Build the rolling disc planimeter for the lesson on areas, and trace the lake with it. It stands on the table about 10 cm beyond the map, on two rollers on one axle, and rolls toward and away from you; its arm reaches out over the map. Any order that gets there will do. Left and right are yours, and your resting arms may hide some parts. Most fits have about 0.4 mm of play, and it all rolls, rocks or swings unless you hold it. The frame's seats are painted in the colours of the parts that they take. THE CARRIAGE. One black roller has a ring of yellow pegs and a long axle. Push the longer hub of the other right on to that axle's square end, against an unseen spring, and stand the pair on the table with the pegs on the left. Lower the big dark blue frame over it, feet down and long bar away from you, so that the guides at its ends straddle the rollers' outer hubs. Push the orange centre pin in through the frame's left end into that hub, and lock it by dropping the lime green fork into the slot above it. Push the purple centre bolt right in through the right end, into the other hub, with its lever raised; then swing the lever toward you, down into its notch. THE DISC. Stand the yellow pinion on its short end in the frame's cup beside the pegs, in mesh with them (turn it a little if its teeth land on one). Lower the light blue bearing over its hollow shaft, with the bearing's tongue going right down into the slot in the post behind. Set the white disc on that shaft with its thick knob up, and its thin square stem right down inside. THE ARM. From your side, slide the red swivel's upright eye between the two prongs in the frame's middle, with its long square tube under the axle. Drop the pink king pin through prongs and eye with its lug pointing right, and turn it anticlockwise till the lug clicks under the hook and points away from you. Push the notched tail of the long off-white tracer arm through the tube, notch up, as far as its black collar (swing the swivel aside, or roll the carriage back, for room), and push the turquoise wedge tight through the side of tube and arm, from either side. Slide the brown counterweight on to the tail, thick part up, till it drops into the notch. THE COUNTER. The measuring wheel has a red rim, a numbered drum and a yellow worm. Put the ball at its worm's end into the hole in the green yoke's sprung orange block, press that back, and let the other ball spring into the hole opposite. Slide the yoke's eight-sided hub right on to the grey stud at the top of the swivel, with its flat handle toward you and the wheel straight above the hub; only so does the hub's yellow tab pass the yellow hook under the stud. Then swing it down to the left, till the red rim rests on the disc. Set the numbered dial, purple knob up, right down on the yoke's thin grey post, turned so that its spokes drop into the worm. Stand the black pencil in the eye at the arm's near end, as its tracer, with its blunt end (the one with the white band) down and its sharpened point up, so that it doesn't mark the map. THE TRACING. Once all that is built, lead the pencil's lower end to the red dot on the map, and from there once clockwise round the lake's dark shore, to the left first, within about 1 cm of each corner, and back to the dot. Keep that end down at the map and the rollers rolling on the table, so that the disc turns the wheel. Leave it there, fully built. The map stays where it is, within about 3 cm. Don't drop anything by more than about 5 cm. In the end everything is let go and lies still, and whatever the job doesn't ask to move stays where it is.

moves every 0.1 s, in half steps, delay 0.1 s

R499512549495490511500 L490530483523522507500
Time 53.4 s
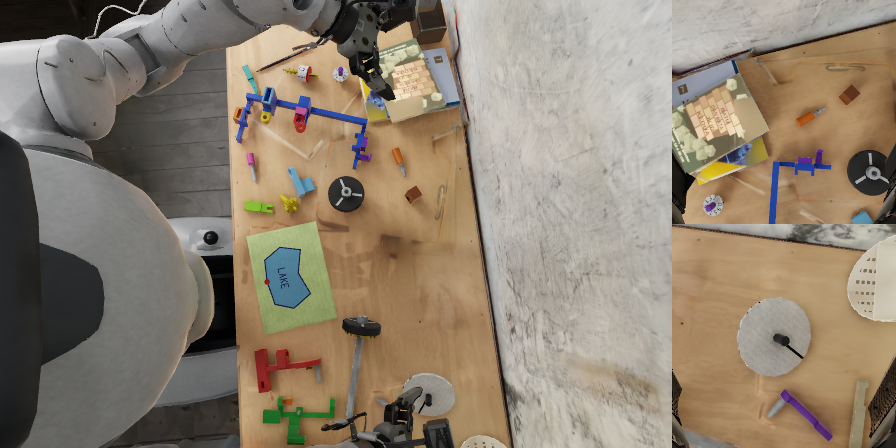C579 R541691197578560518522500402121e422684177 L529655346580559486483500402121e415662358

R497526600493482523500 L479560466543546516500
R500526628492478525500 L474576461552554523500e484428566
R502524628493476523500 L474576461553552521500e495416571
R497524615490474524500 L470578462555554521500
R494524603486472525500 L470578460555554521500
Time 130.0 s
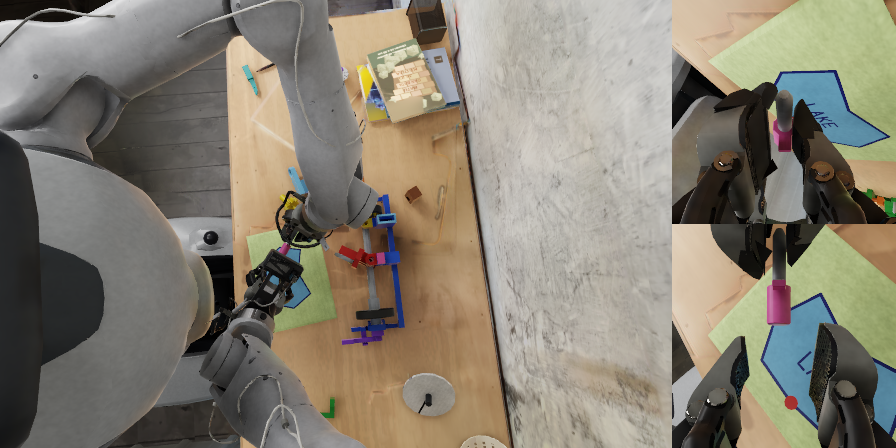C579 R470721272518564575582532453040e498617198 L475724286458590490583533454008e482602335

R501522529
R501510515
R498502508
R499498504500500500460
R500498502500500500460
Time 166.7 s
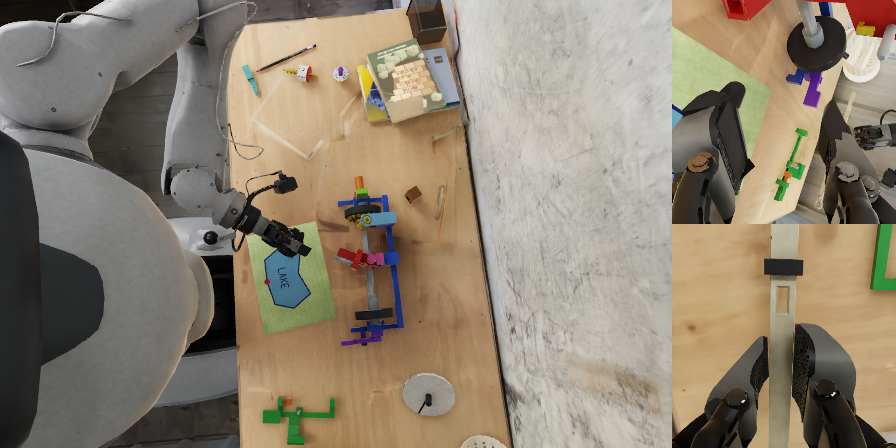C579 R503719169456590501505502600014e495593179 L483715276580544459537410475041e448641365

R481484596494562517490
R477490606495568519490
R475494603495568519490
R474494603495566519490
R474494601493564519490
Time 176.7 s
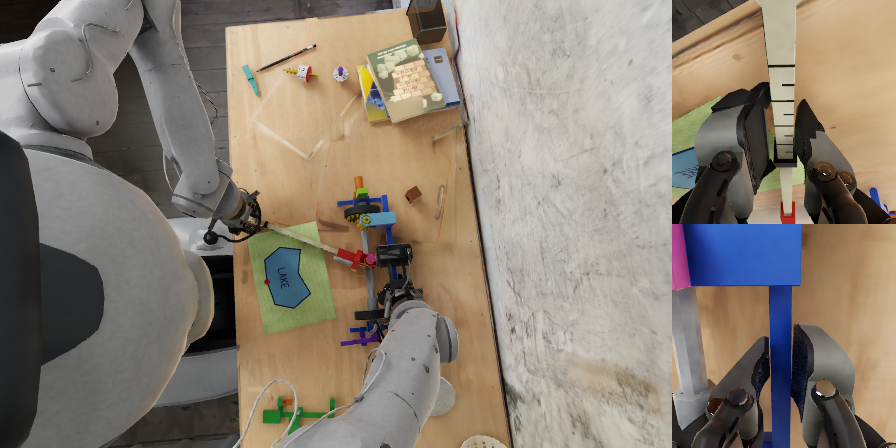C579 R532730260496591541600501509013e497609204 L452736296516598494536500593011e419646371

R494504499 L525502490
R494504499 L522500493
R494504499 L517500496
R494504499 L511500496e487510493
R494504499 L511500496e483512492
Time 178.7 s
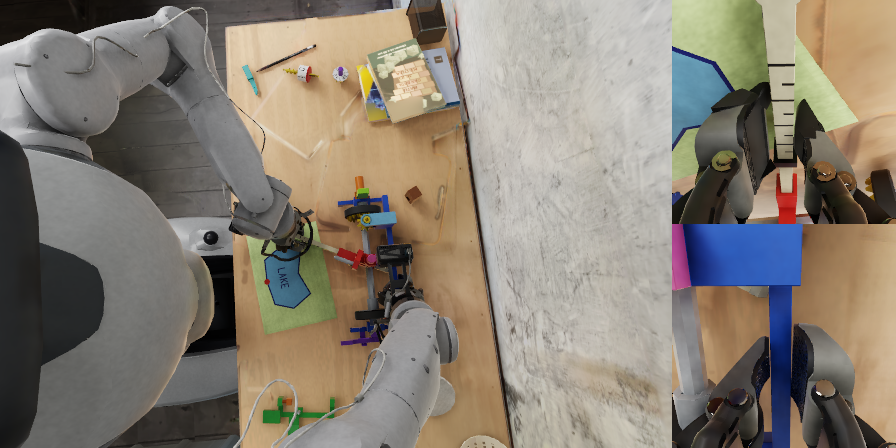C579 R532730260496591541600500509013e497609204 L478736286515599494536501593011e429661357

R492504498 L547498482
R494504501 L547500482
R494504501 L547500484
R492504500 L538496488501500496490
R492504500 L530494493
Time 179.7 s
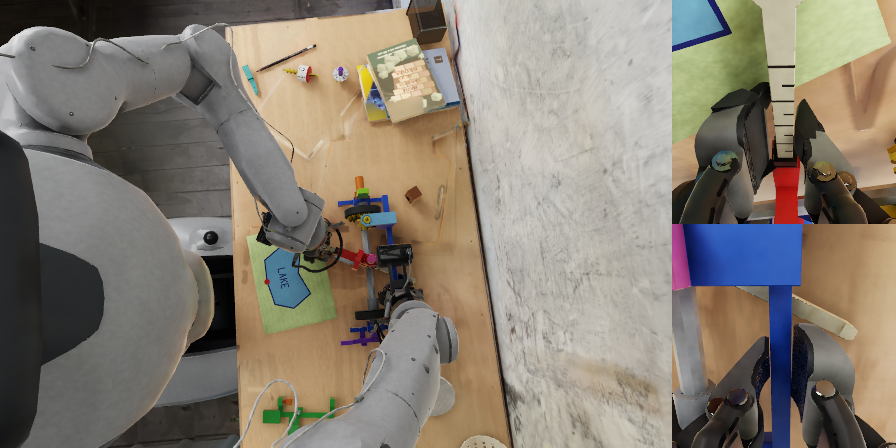C579 R532730260496591541600500509013e497609204 L492736281515599494536500593011e440663351

R494504501 L511496498
R492504500 L506498499
R492504498 L500500498500500500490
R492504498
R492504500
R492504500
R492504500
R492504500
R492504500
R492504498
R492504498
R492504500
R492504500
R492504500
R492504500
R492504500
R492504498500498502516 L502500500500500500516
R492506498500498502516 L502500500500500500516
R494470499500500502514 L493472503500500500513
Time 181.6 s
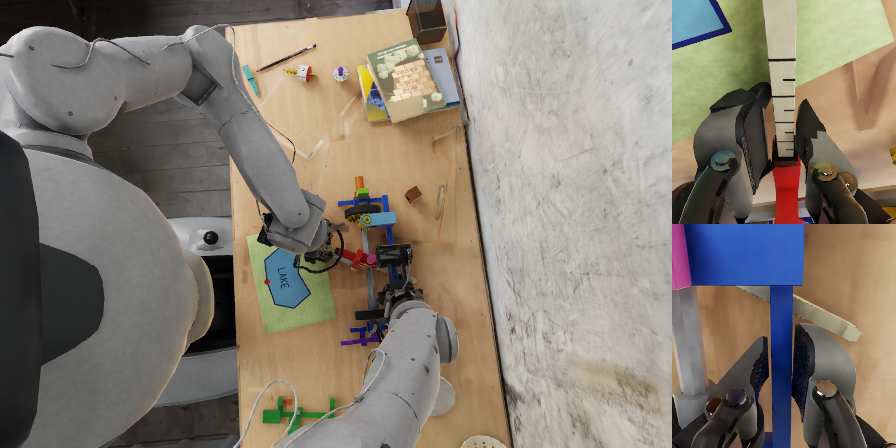C579 R531730259495591541600501509020e497608204 L493736280515599494536500593018e441662351

R504426501 L483446504
R512402503 L483436535
R514400503 L480440565e482444568
R503406503499494496500 L475450603e459426587
R497410505497490493500 L475456622505502497500
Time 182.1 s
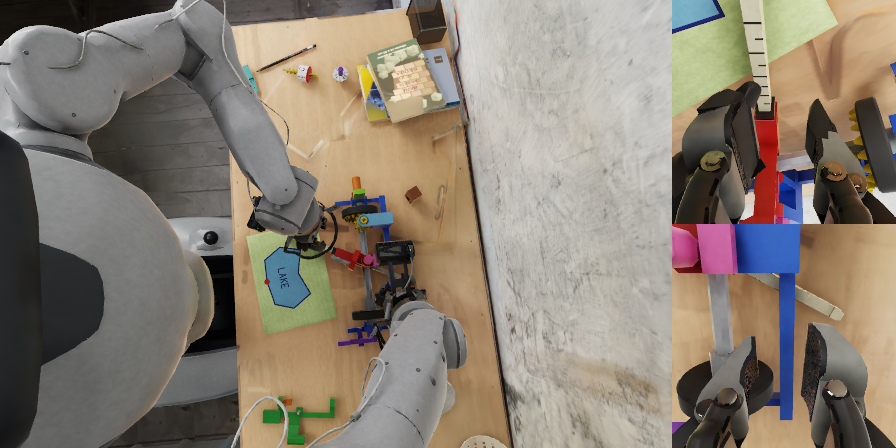C579 R529714259494592540600502510028e495595202 L489723288515599493536501593025e438654360

R476420513492478490506 L474468627517514490500
R458426519486468489506 L472476619525526483500
R438438528483456486510 L473488607535538475500
R429446530482450481507e458442529 L472498600542546471500
R421464530480446481505e464456530 L468502593546552470500
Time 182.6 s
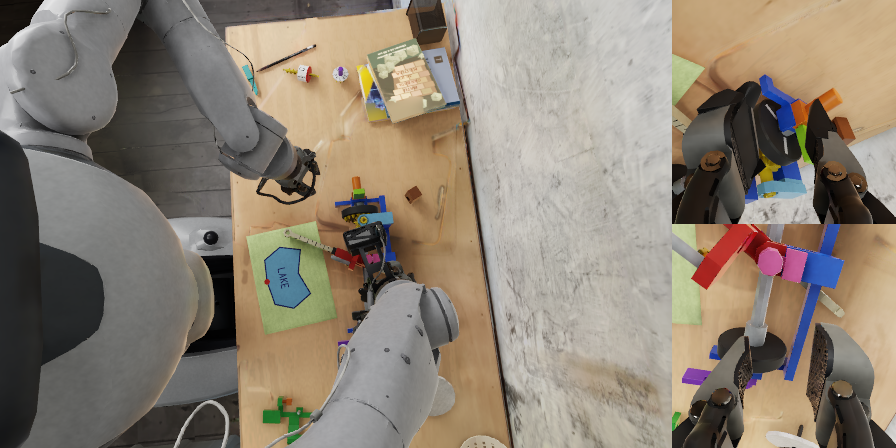C579 R521699262493595530595497531036e488579205 L487715315531595505551479584025e425635376

R422474533479446483500 L465504595549554466500
R424496533479448483500 L461508594549556468500
R427510532481450483500e484502539 L459512595550554471500
R423530529481450483500e498522536 L460510597550554471500
R420542534482452488500 L459512595550556471500
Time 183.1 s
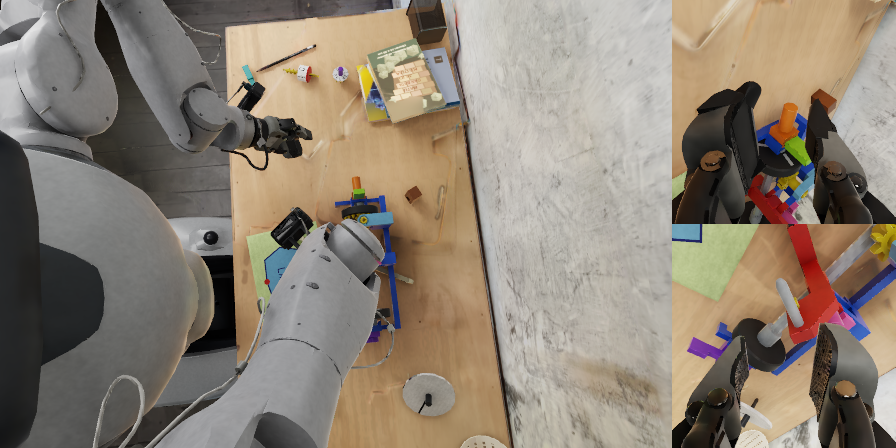C579 R499697268501600506567495574040e480574217 L484712339572568516563427526025e412616381

R427554532482456488500 L457512593550560473500
R439558533484460488500e499558557 L454514590551562475500
R465560533490472491500e524576530 L455510586551562477500
R478560534494484499500 L456510582550562481500
R498562533498492500500 L457510576547560482500
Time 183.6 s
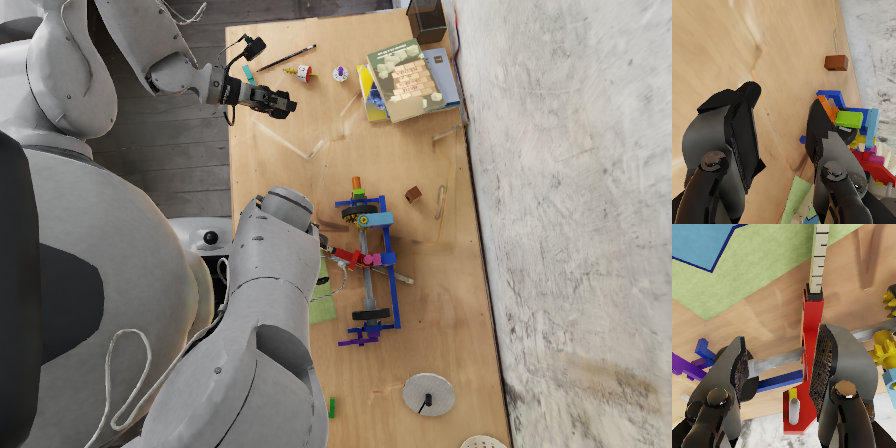C579 R486711275511599494539501592040e481587228 L476712358590542491535415461025e409610381

R509564531e529590501 L456508572547560484500
R516566528e525594498 L456508566548562487500
R516568528 L456508564548564487500
R512542517 L457506560548564489500
R504514507e514538483 L459504558549564491500
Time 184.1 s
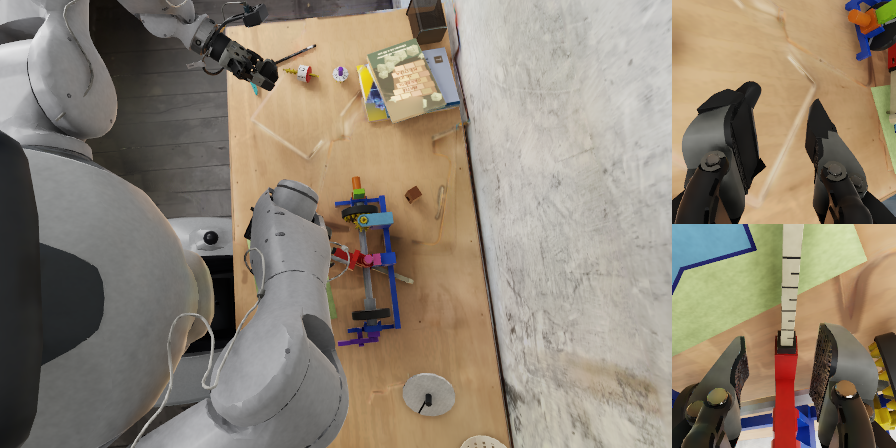C579 R488726281511599494536502593040e486607229 L465714372580540455487439422025e409612381

R505498505e515524479 L476500540530536495500
R503498505 L497498520509508496500
R505498503
R507498504
R505498503 L499500504
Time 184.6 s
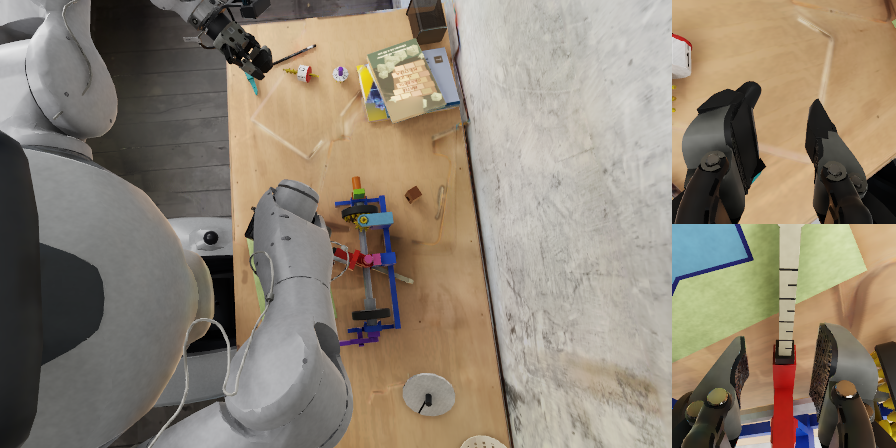C579 R487727282511599494536502593040e487611228 L461714378570546446467453418025e410613381

R504498501 L499500504
hold
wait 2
L479502518521528499500
L459504535542558496500
Re513526480 L461500552551566492500
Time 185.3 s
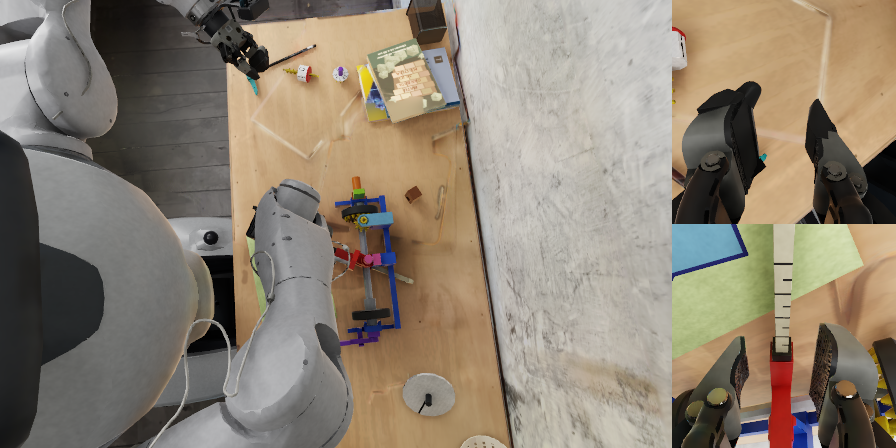C579 R488727282511599494537501593040e488611227 L457715379562551441455462420025e410613381

Re517534473 L463498551549566491500
R492504500 L467500545545562492500
L471502543541556491500
L478524532532544493500
Re511532478 L482544524526534496500
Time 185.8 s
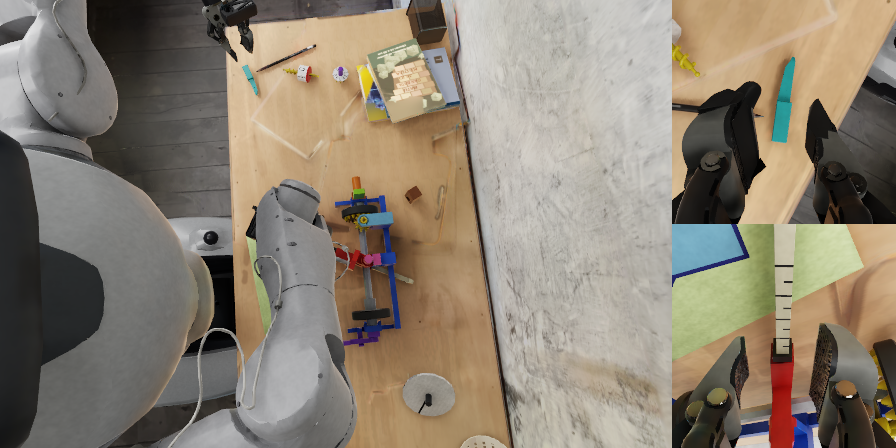C579 R488727282511599494537501593040e489614225 L447716390533572439416493446025e410609381

Re511532478 L491534510513518499500
R494502501 L501510502
L504500501
hold
hold
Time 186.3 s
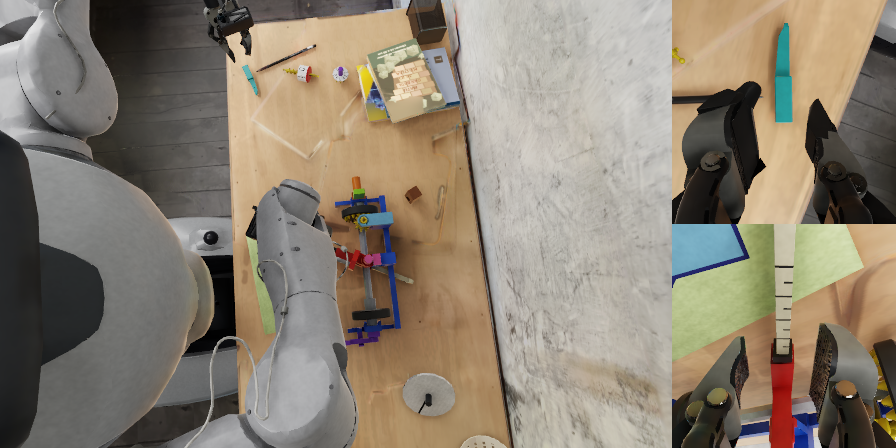C579 R488727282511599494537501593040e490618222 L445722393525579443409499459025e410612381

hold
hold
hold
hold
hold
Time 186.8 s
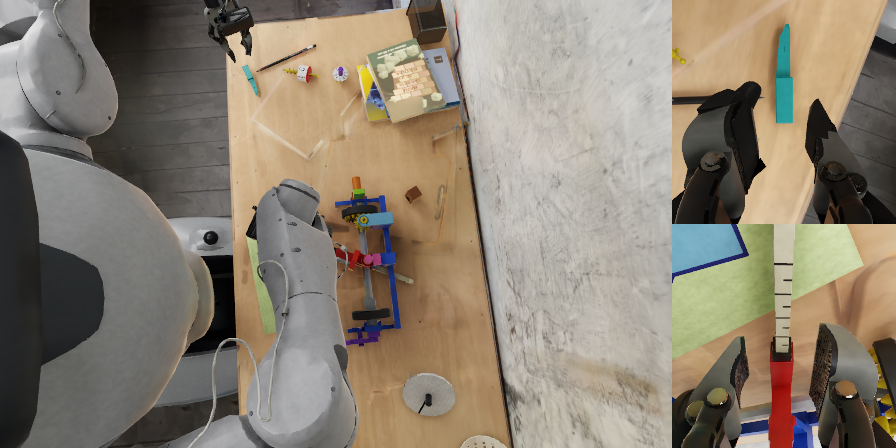C579 R488727282511599494537501593040e490619222 L445722393525578443409499459025e411613381

R500512502 L502524499
R500524502 L502548499
R500530502 L501556496
R500532502500502500500e497540495 L499552498500500498500
R498532501e497544493 L497540497
R494532501 L497532495
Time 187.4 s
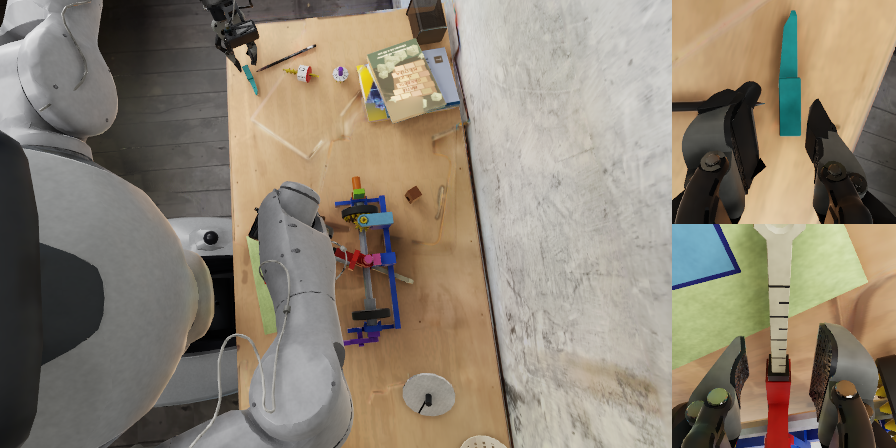C579 R488733283512599494536501593040e490624222 L446733392526578444409501459025e413622380

R498518500 L497520497
R500506500 L496512499
R502502500500502500460 L496504501500500502475
R502502500500502500460e501510494 L496502501500500502475
R502500500500502500474e501510494 L498500500500500500486
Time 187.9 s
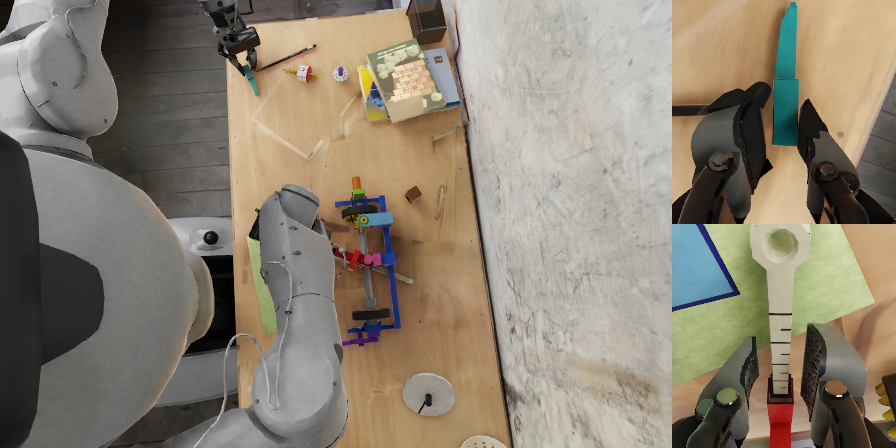C579 R488736283511599494537501593019e489628222 L446736392526578444409500458015e414626380

R500500502500502500491 L498500500500500500486
R502500500500500500491 L498500500500500500486
R502500500500500500491
hold
hold
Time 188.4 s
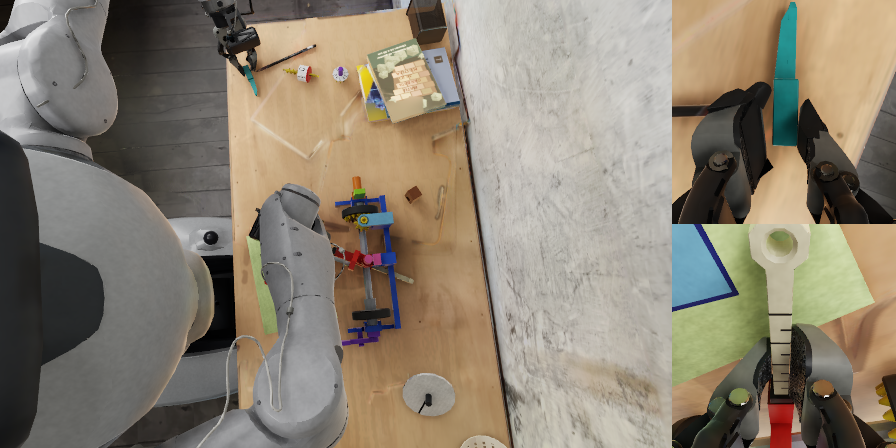C579 R488736283511599494538501593011e489628221 L446736392526578443409500458015e414625380

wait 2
R495500485500484500491 L500478500
R491500469500468500491 L500456500
R487500458500462500491 L512452484497502503490
R488500456500464500491 L527458465492504508490
R492500455498464500491 L551472432483510512490
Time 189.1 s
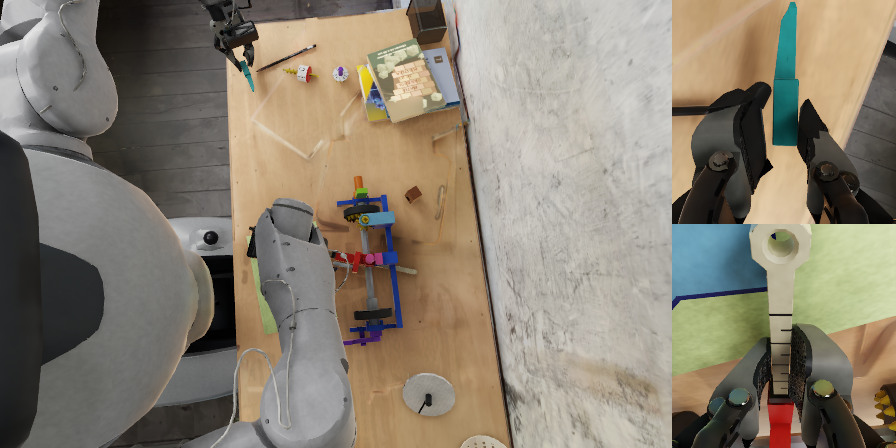C579 R487736278513599498518500598011e492626217 L446729390523578442409497459015e413619381

R495500453498462501490 L567482415480514516490
R499500454498462501490e511454490 L579488400478516515490
R500500455498464500490e507448497 L579486400478516515490
R507500454499462498490 L577486401478516515490
R507500454498462500490 L578488404478516515490
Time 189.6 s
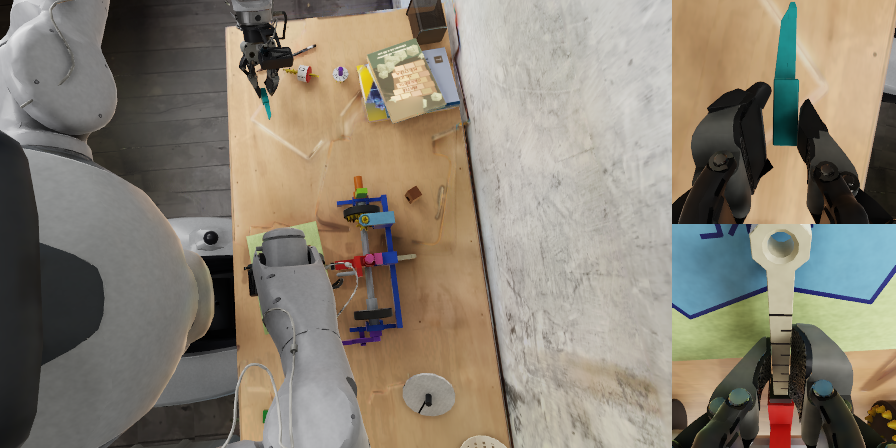C579 R486736268513599502485500599011e494618213 L460726368502569427407474473015e420622380

R510500457498462500490 L574488405480514516490
R512500458498462500490 L567488407482514516490
R516500459500462500490 L561490408489510514490e614484470
R518502459500464500490 L557492409493508511490e596480467
R512500474498478500490 L543494407499504506490
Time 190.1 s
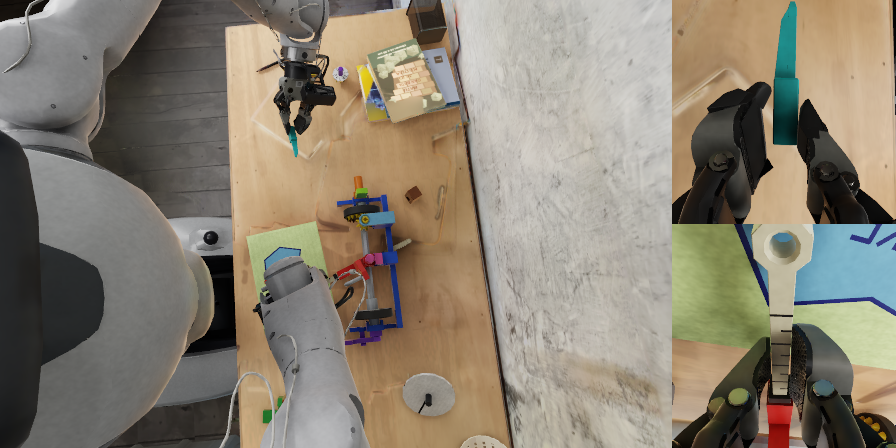C579 R489736258511599506452500588011e495610210 L476723343488555417410459486015e441625375

R505500487498494500490 L538498402502500500490
R500500500500500500490 L500500500
R500500500500500500491 L500500500500500500490
L502510499508496502490
L508492473
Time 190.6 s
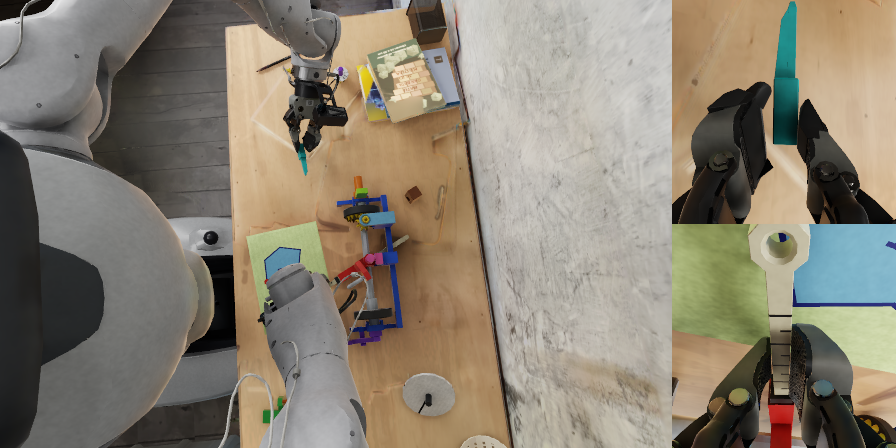C579 R490736256511599506449501586011e495608209 L480725333487556419411457485015e447623373

L505496497
L504498499
L504498499
hold
hold
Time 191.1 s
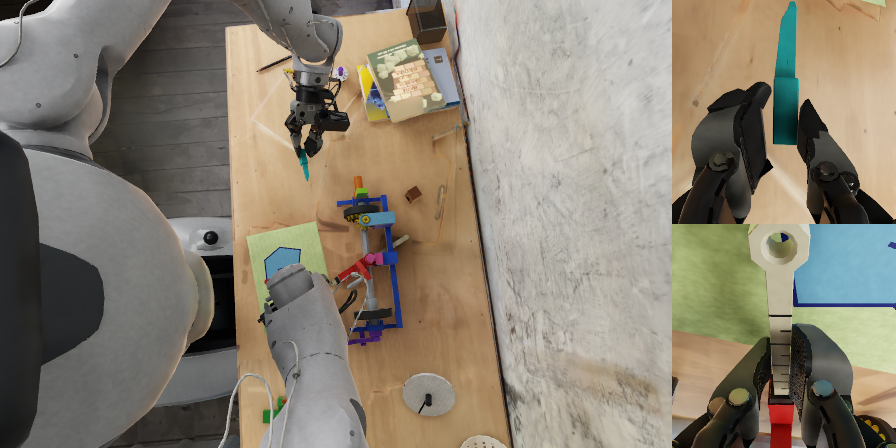C579 R490736256511599506448501586011e495608209 L481724331487556418411458485015e447623373

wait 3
L505488460510492492490
R502498500498500500491 L509476420521482482490
L512464390522478478490e428442534
R502498499496500501491 L512464382524476477490e439460524
L505482384521480480490
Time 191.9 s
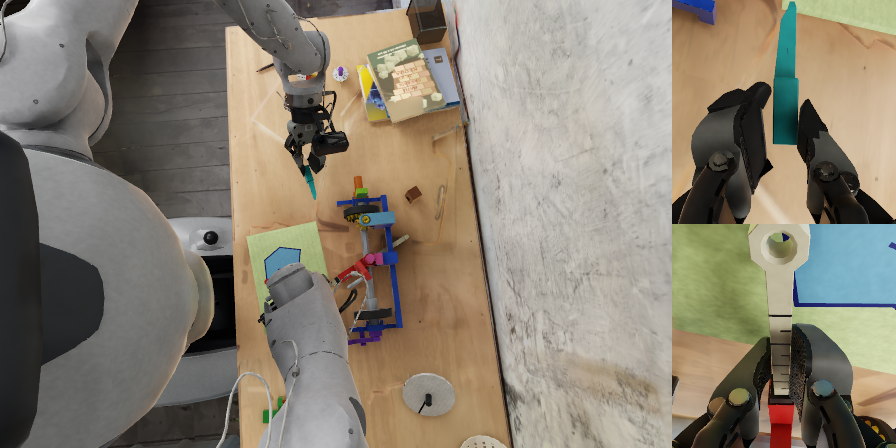C579 R490736256511599505448502585011e495607210 L485722318505569428409473468015e439615377

Re505510489 L503502392521482482490
Re506512485 L500522395521482482490
L499532393519484482490
L497532417511490490490e552548473
L500524438504498499490e539542476
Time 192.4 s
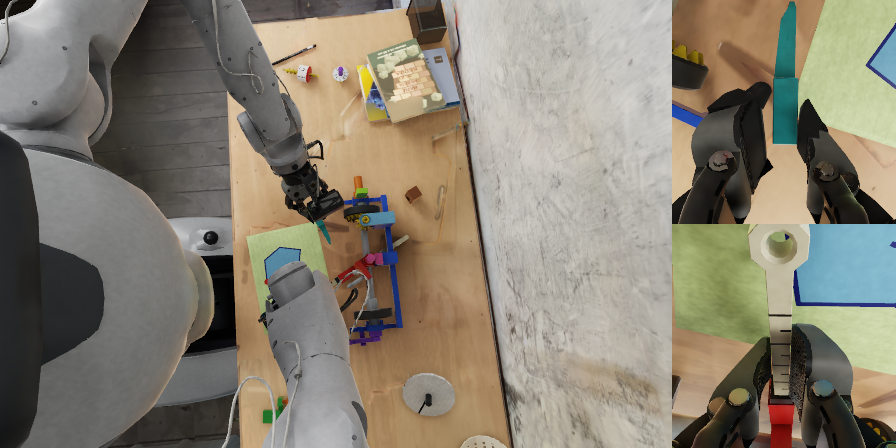C579 R490735256511599504448502585011e496608209 L489725296531579446414499449015e442617376

L515524462
L519522465
L521524472
L521522470
L512514482
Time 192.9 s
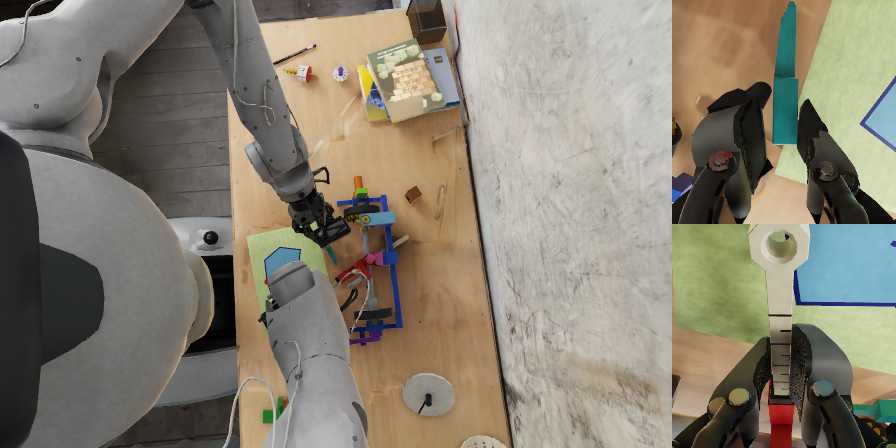C579 R490735256511599504448502585011e496608209 L493731284532579448414500448015e451625370

L501506494
hold
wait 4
R501500502 L502502499498496500490
R503500503 L503502495498494500490
L504500493498494501490
